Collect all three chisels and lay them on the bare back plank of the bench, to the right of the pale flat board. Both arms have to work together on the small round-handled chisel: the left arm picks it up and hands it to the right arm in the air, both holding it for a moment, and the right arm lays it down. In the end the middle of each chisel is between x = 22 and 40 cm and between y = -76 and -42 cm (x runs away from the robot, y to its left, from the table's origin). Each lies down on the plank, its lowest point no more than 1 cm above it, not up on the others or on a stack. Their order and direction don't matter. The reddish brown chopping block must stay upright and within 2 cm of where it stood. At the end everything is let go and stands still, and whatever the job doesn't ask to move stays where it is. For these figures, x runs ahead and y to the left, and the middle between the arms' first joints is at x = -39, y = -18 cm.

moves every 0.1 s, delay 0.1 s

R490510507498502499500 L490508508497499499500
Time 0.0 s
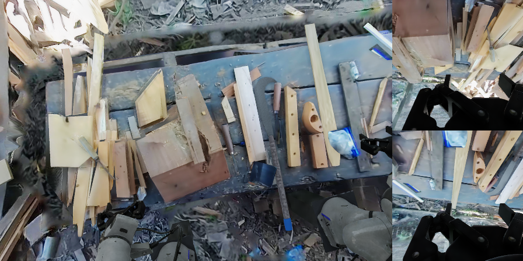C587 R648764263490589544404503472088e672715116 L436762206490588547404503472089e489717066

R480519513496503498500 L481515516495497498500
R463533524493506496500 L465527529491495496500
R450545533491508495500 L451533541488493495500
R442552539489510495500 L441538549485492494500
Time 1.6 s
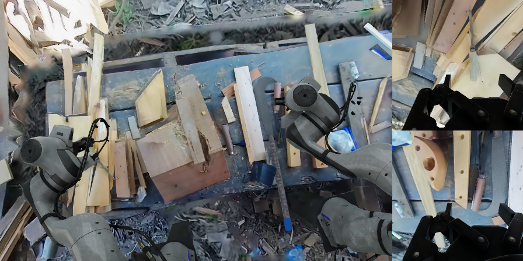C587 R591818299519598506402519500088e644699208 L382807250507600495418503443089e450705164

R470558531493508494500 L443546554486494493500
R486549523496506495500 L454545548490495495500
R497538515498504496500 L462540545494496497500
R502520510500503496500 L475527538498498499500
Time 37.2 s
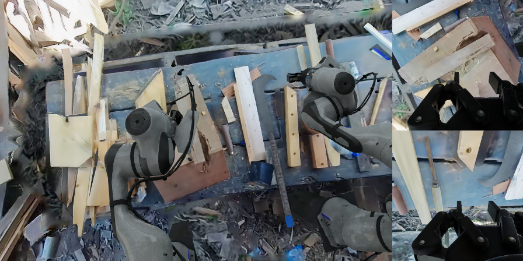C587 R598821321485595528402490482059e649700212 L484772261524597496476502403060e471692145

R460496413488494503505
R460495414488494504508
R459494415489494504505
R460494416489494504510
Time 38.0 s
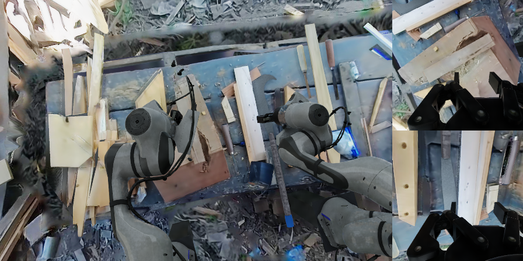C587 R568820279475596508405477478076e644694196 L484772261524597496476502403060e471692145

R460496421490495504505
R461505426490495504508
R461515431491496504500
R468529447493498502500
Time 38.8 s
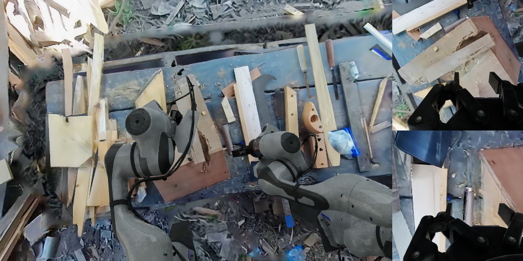C587 R545832245469595492409468475088e638696197 L484772261524597496476502403060e471692145

R494514498
R496503500
R497498501
R498497501
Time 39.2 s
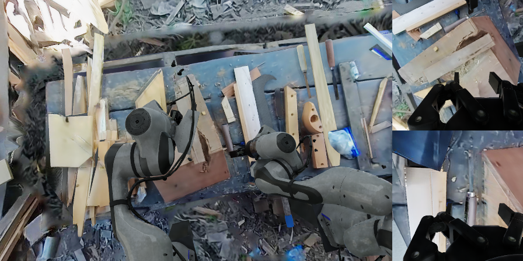C587 R544836245469595491408468476088e635698202 L484772261524597496476502403060e471692145

R498497500
R499498499
hold
hold
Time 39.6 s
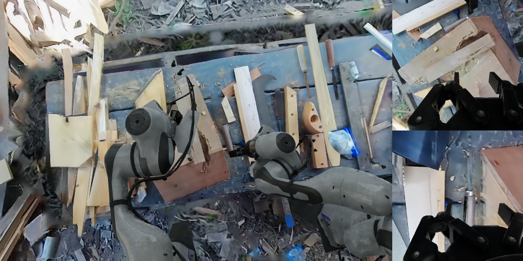C587 R543835245469595491408467476088e635698202 L484772261524597496476502403060e471692145

hold
hold
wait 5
R504505491500499503460
R506511481499499505460
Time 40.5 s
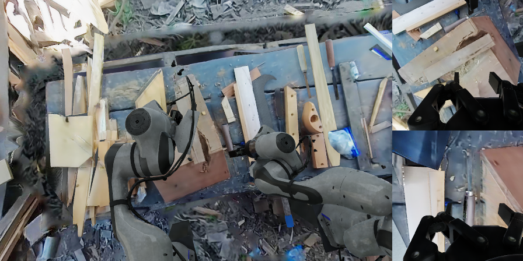C587 R543835245468595491408467476084e635698202 L484772261524597496476502403060e471692145

R502523478499499506460
R499533481499499505460
R494539488499499504462
R490542492499499503471
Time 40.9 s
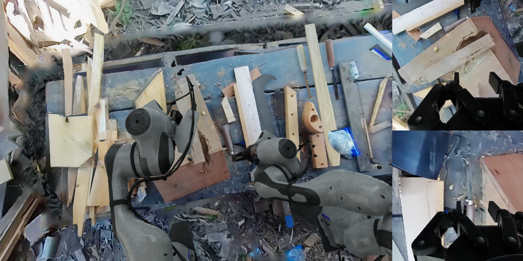C587 R543841239465593491410464477047e634700205 L484772261524597496476502403060e471692145

R488537495499499503480
R487531497499499502490
R487524500
R488520502
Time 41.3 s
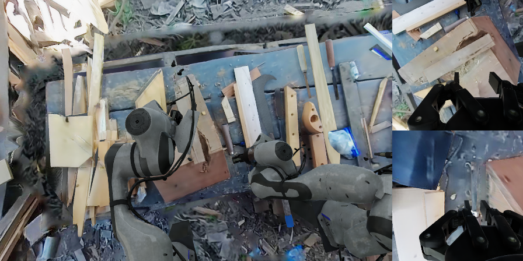C587 R542850237465593490410463478028e630704211 L484772261524597496476502403060e471692145

R490515503
R493511503
R495508503501498502500
R496507503501498502500
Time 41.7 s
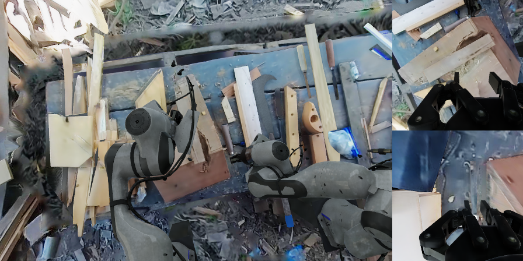C587 R540852237464593490410463478028e628706213 L484772261524597496476502403060e471692145

R497507503
R497506502
R497506502
R498504501
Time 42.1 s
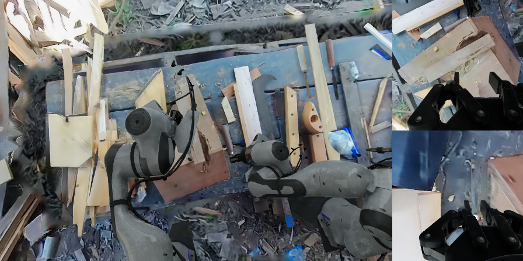C587 R540853237464593490410462476028e628707215 L484772261524597496476502403060e471692145

R499502501
hold
hold
R500498499
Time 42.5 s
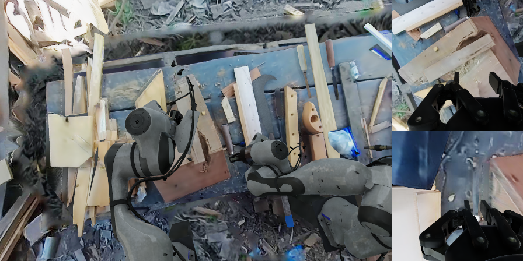C587 R539854238463592490411462476028e627708216 L484772261524597496476502403060e471692145

R500498498
R500499498
hold
hold
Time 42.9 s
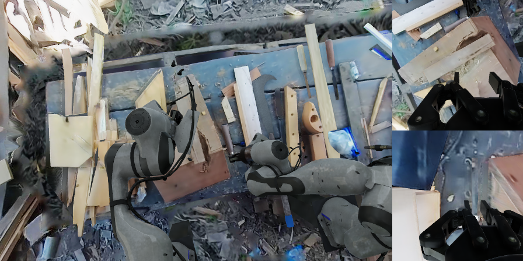C587 R539854237463592490411461476028e627708216 L484772261524597496476502403060e471692145

hold
hold
R501499500500500500472
R501499500500500500472
R501499500500500500475
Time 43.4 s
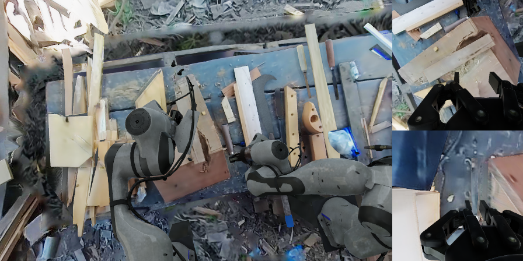C587 R539854237463592490411461476015e627708216 L484772261524597496476502403060e471692145

R501499500500500500484
R501499500500500499487
R501499500500500499487
R501499500500500499487
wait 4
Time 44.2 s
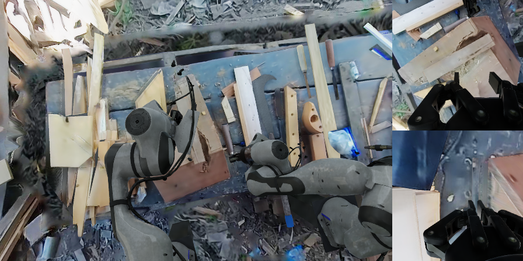C587 R539853237463592490411461476012e628708216 L484772261524597496476502403060e471692145

R502489504
R502479508
R503458518
R504441526
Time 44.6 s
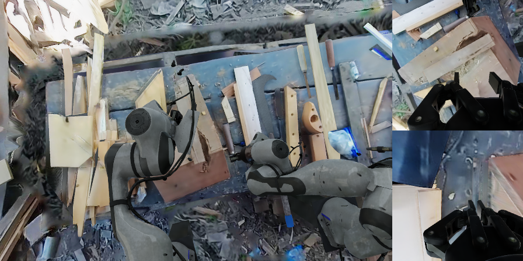C587 R540851238464593489411462476012e629706213 L484772261524597496476502403060e471692145

R512431537
R521429545501501499490
R535444553501501497490
R545459558502500496490
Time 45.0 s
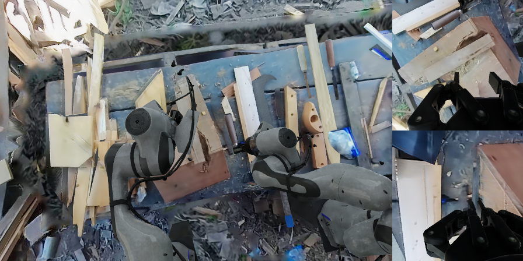C587 R544831251464593490410463477012e636698203 L484772261524597496476502403060e471692145

R553479562502498495490
R557493564502497494490
R557502564502496494490
R556505565502496494490
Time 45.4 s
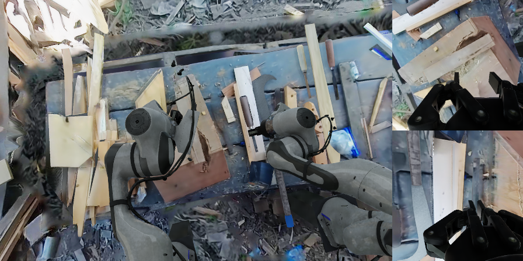C587 R559824267469595492408467477012e642695200 L484772261524597496476502403060e471692145

R553505565502496494490
R552506566501496495490
R551508567501496495490
R552509568501495495490
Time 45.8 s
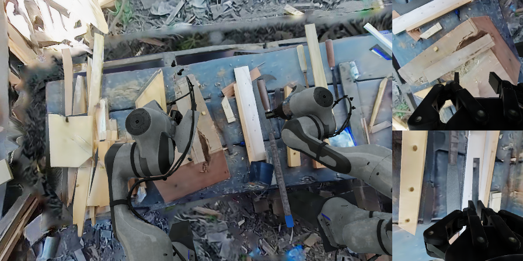C587 R579823287475597494407474475012e646697205 L484772261524597496476502403060e471692145

R552510569501495494490
R552511570501495494490
R551512570501496494490
R552514571501496495490
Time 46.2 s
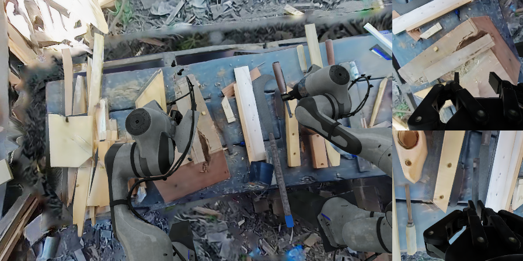C587 R594823303481598495406480473012e648699212 L484772261524597496476502403060e471692145

R547526565501496495490
R543536560500496495490
R529553544500496497490
R517566532499496498490
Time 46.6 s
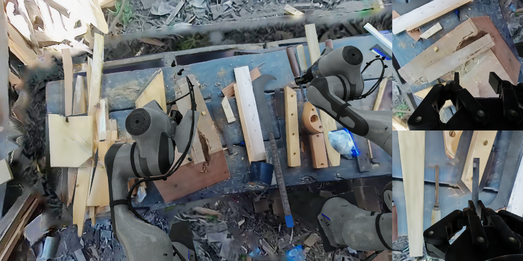C587 R609826319486599496405485472012e650705221 L484772261524597496476502403060e471692145

R507569521500496499490
R501567516501497499490
R500555514502497500490
R500544512502497500490
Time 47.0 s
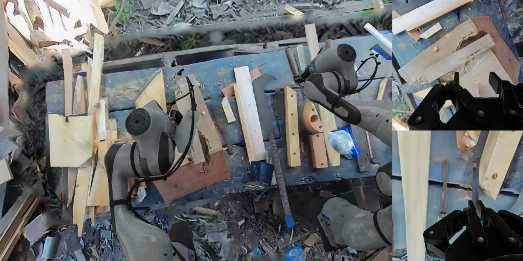C587 R612842323487599494405486472012e650713231 L484772261524597496476502403060e471692145

R500535512503497500490
R501530511503497499490
R501523510503497499490
R501519509502497499490
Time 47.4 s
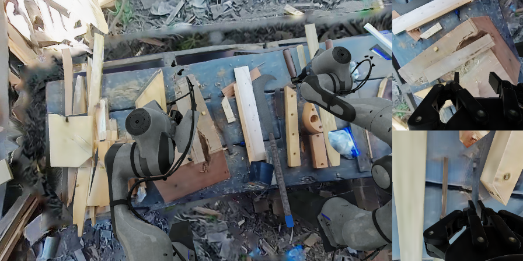C587 R612850323487599494405485472012e650717234 L484772261524597496476502403060e471692145

R501516509502497499490
R501514509502498499490
R502514508502498499490
R502515508502498499490
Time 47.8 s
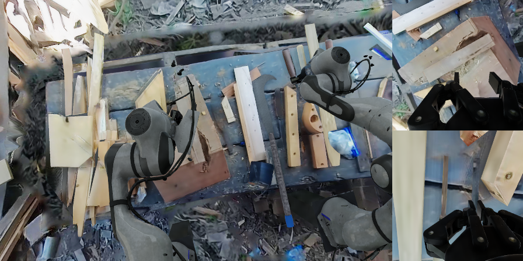C587 R612850324487599494405486471012e650717235 L484772261524597496476502403060e471692145

R501514507
R500511505
R500505503
hold
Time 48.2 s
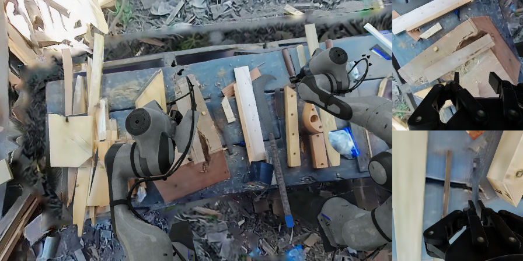C587 R612853326488599496406487470012e650719237 L484772261524597496476502403060e471692145

hold
hold
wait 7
R500500498500500500514
R500500498500500500513
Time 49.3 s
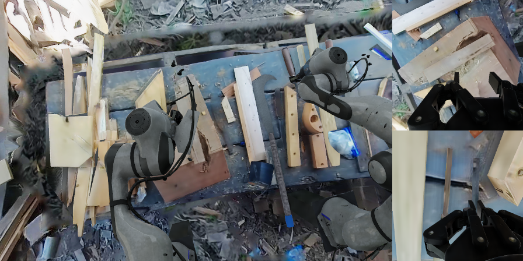C587 R612854326488599496406487470012e650720237 L484772261524597496476502403060e471692145

R500500498500500500513
R500500498500500500505
hold
hold
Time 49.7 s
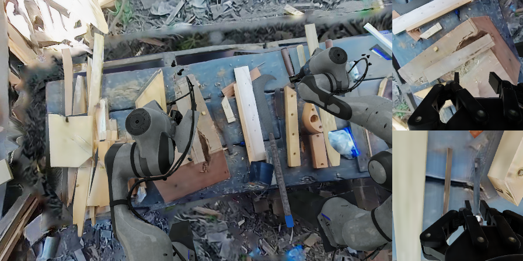C587 R612854326488599496406487470025e650720237 L484772261524597496476502403060e471692145

hold
hold
hold
hold
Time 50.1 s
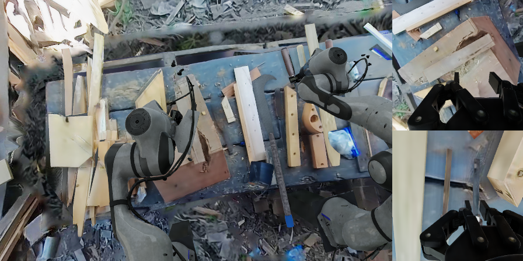C587 R612854326488599496406487469025e650720237 L484772261524597496476502403060e471692145

hold
R501487500
R501475500
R501454500500500500511
R501437497499500500511
R501424494498500500533
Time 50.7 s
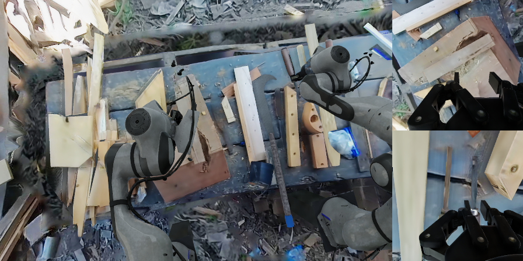C587 R612847327488599497406487469032e650717234 L484772261524597496476502403060e471692145

R501418493498500500524
R500423493497501501540
R498431493497501501532
R496445495497502502534
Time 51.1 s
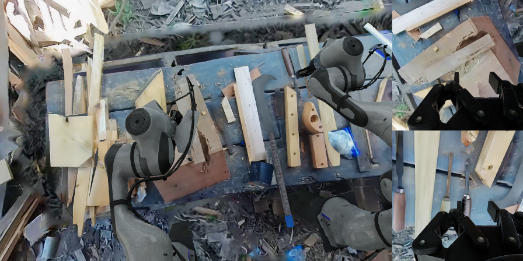C587 R613825327490599498406489467059e651708225 L484772261524597496476502403060e471692145

R494456497497502503525
R493473498497502503517
R493485499497502503508
R493494500497502503500
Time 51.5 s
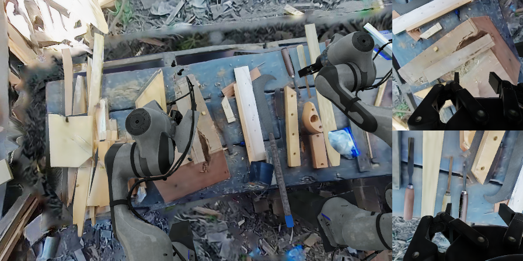C587 R614812326490600498406490467088e652704220 L484772261524597496476502403060e471692145

R492497500497502503500
R492497500497502503500
R492497500497502503500
R493497502497502503500
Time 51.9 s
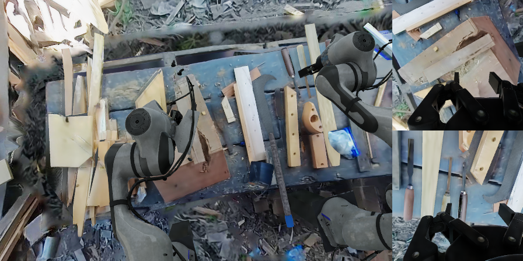C587 R613811325489599497406489468088e652704219 L484772261524597496476502403060e471692145

R495498503498502502500
R497500504
R498502503
R499503502
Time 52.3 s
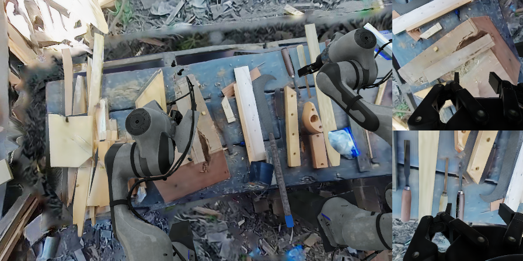C587 R612810326487599495406487469088e652704220 L484772261524597496476502403060e471692145

R500502501
hold
hold
hold
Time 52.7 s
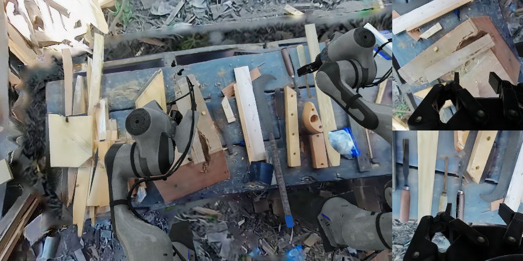C587 R612811326487599495406486469088e652705221 L484772261524597496476502403060e471692145

hold
hold
hold
hold
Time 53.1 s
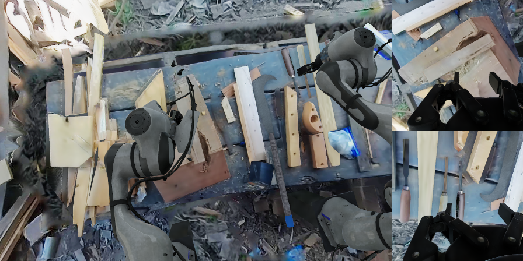C587 R612811326487599495406486470088e652705221 L484772261524597496476502403060e471692145

hold
hold
hold
hold
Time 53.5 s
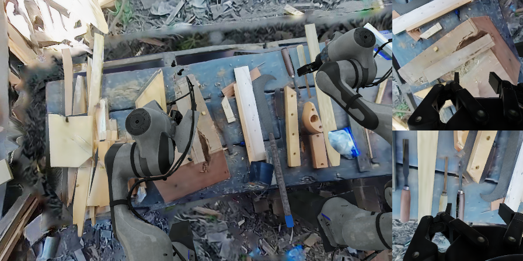C587 R612811326487599495406486470088e652705221 L484772261524597496476502403060e471692145

hold
hold
hold
hold
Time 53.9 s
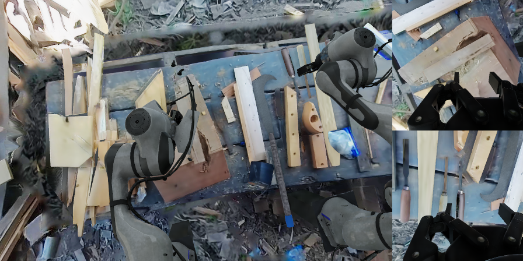C587 R612811326487599495406486470088e652705221 L484772261524597496476502403060e471692145

done
